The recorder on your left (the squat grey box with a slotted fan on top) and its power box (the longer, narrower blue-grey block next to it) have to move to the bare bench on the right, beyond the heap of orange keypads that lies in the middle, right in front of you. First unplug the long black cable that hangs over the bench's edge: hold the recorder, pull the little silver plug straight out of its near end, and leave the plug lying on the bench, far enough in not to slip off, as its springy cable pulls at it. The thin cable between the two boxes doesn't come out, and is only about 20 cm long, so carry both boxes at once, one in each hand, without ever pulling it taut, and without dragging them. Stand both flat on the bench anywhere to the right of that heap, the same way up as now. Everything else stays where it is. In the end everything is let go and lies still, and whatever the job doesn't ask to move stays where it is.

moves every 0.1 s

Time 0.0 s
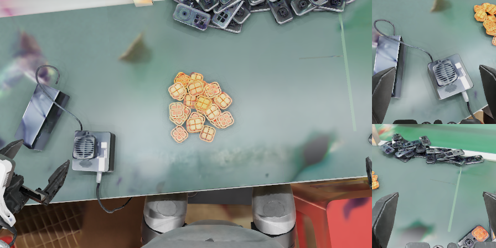C583 R571662257470527591595502531084e559668188 L436669255536559572591493460084e433665195

R497501502498499500494 L501501499500500500494
R494502505495498499494 L501503498500500500494
R486504511490495497489 L503506496499500502491
R480505515486492496492 L504509494498500503494
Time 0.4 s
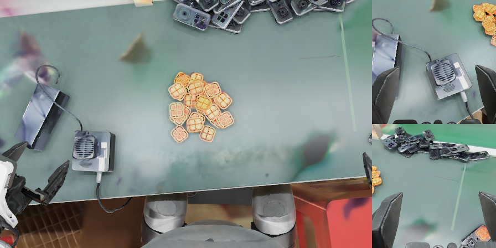C583 R569662258468532589594502533076e561667189 L436670255537558572591492460076e434666194

R472508519482490495489 L506513491498500504491e506497482
R467511520479489495493 L507515489498501504494e508496478
R460514521477486494490 L512515488498502503491
R457516520476485494493 L511515489499502504494
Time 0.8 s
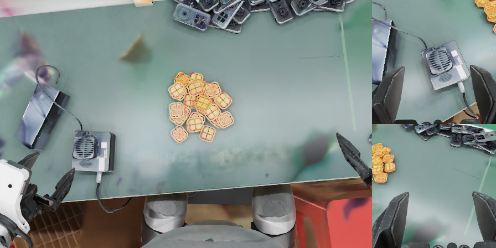C583 R556664267458555572587502549062e573660203 L439676251534563570592494462065e438665187

R454518519477484492489 L512518487497501504491
R453520517477484492492 L511520486497501505494
R452521512479484492489 L511520486497501505491e516494478
R451521507481483493493 L511520486497501505494e516492478
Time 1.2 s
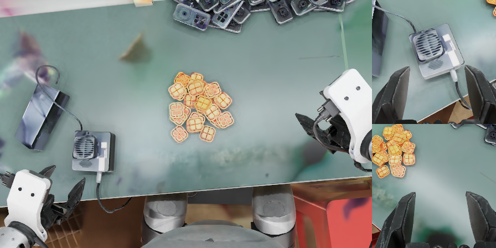C583 R541667274454572553578503563050e577653223 L441682246530567568593496463055e444666181

R445520500487482496489 L513519487497502504491
R447518499493483497491 L513518488498502504494
R437518494497480498486 L511517488497502505491
R430515494501478498490 L510516489498502504493
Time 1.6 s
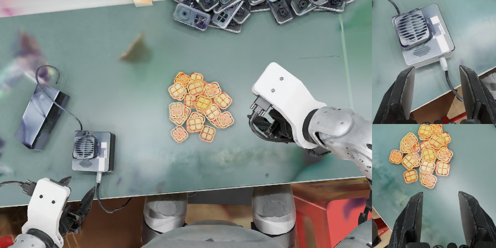C583 R517674273446578532558507581033e568652239 L445690241528571565593498462043e451663175

R420515490504475497487 L509514491498502503491
R417516489507474497491 L508512491498501503494
R417517490509475497486e453494532 L506509493498500502491
R419517492510476498490e453488528 L505506495499500501494
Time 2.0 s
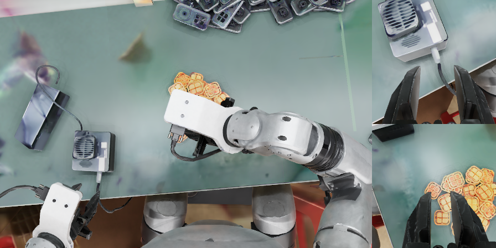C583 R491678267439577520532501595019e553654249 L447694239526573563593499462034e454662172

R424517491508478499489 L504502497e499493495
R432518492507481500493 L503501498e497492496
R448515497506487501491 L503500498
R460513501504491501495 L503499499
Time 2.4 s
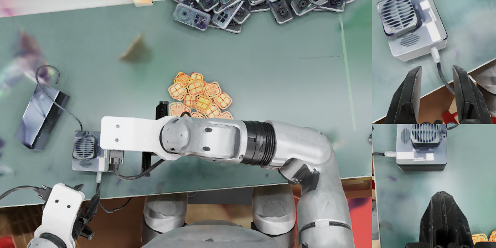C583 R465686261436576508507495600000e535652254 L447695239525573563593501462031e454661171

R469511503503494501500 L502499498
R472510504503496502500 L502499498
R475509503503497502500 L502499499
R478508503503497502500
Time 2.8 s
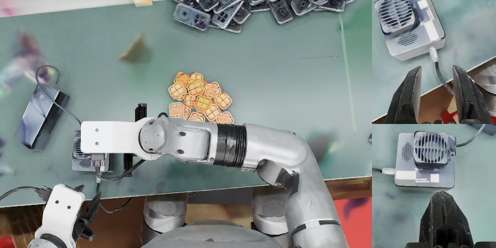C583 R457691261435576505502495600000e528652253 L448695238526573563593500462031e454660171

R483504503503497501500
R488501504503498501500
R493498504503499501500 Le496495498
R495496503 Le496495499
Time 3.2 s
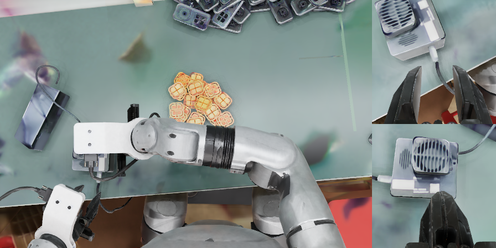C583 R454694261434575505500494600000e525652252 L448694238526574563592500462031e454660171

R495494502
R496494502
R496494502
R496494502
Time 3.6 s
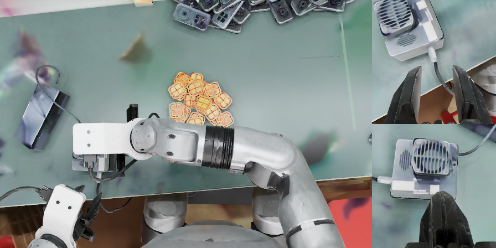C583 R453694261434575505500494600000e525652252 L448694238526574563592500462031e453659170

R497495502
R498496502
R498497501
hold
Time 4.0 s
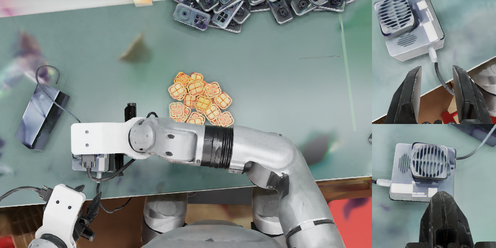C583 R452692261434575506500492600000e524651252 L448694238526573563592500462031e453659170

hold
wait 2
R499504500 L500505502500497500500
R498507500 L501509505500493500500
R497513499 L501516508499488501500
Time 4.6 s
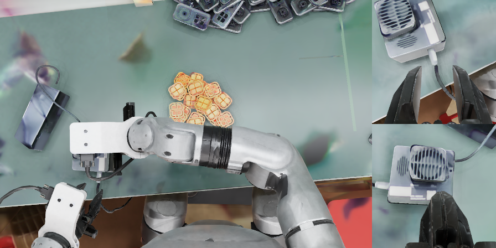C583 R452693262433574506500492600000e524652252 L448695239524573564594500465031e454660171

R497518498 L501520510499484501500
R499520499 L502518510499486501500
R501521500 L502515508500490501500
R507522501 L502512506500493501500
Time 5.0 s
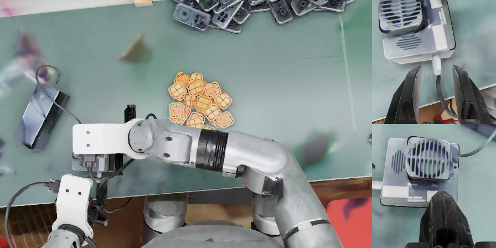C583 R451699262432573506500492600000e523654250 L449702243512573567598500482031e458665173

R510522500 L501511505500494500500
R518527500499499497500 L501507505500496500500
R524532502499500495500 L501506504
R526534501498501492500 L501503502
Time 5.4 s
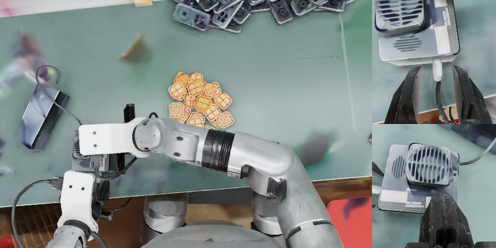C583 R449699262425566504497490599000e525656250 L449705245509573567599500486031e460667174

R528535501498502490500 L501502501
R528535501498503487500 L500500501500499500469
R528535501497504486500 L500500501500499500469e497498499
R528535501497504485500 L501499501500499500483e496498499
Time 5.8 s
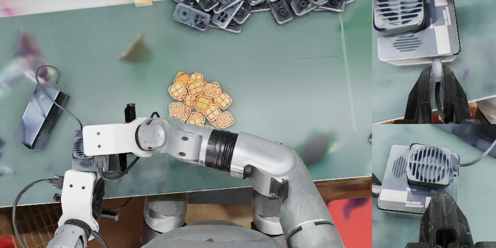C583 R449699262423563503496489599000e526657249 L449705245509574567599500487009e459667175

R528535501497504485500 L500499501500500501492
R528535501497505485500 L500499500500500501492
R528535501496505485500 L500499500500500501492
R528535501496505485500 L500500500
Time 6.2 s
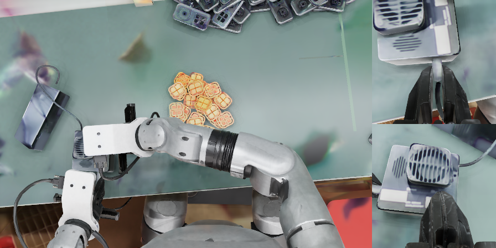C583 R449699262422563504496489599000e526657249 L449705245509574567599500487008e459666174

R528535501496504485500 L500501499
R528535501496505485500 L499502497
R528535501497505485500 L499502495
R528535501497505485500 L499502492
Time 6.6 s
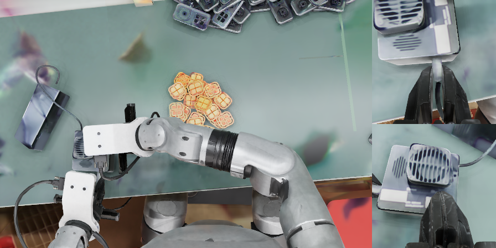C583 R449699262422563503496489599000e526657249 L449705244508573568599501487008e459665173

R528535501496505485500 L499502489
R528535501496504485500 L497502485
R528535501496504485500 L497502484
R528535501497505485500 L497502487
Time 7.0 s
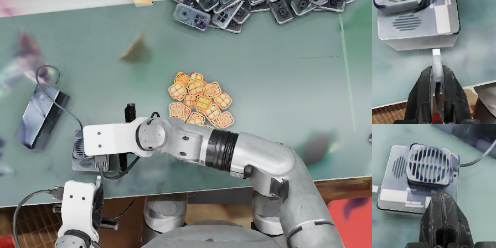C583 R449699262422563503496490599000e526657249 L448706240508574567599501487008e461662170

R528535501497505484500 L498500491
R528535501497505484500 L499500495
R528535501496504484500 L500500497
R528535501496504485500
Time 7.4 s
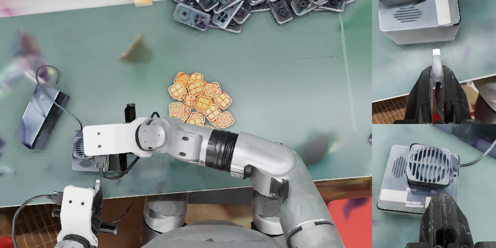C583 R449699262422563503496489599000e526657249 L448706238507574567599502487008e462661169

R528535501497505485500
R528535501497505485500
R528535501497505485500
R528535501496504484500
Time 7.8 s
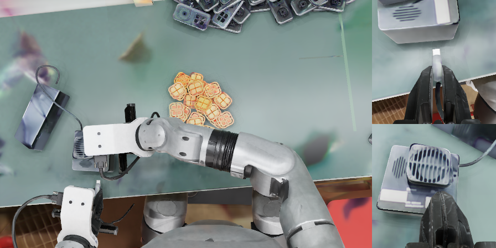C583 R449699262422563503496489599000e526657249 L448706238508574567599501487008e463660169

R528535501496504485500
R528535501497505485500
R528535501497505485500
R528535501497505485500
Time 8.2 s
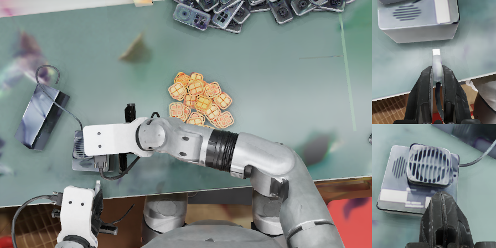C583 R449699262422563503496489599000e526657249 L448706238508574567599501487008e463660169

R528535501496504484500
R528535501496504484500
R523527500497505484500 L493500501
R518520499497505485500 L487499501
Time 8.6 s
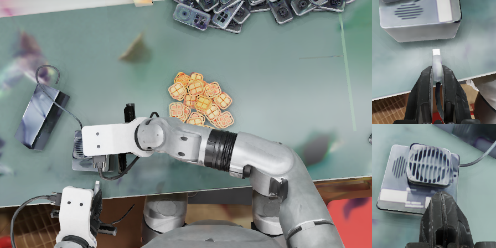C583 R449699262424565504496489599000e525656250 L447706238508574567599501487008e461661170

R511509496496505486500 L476499503499500500492
R505499495495504488500 L468498504498501500492
R507495495496504490514 L463498505496500501492
R505490496497503494508 L461498504495500501492
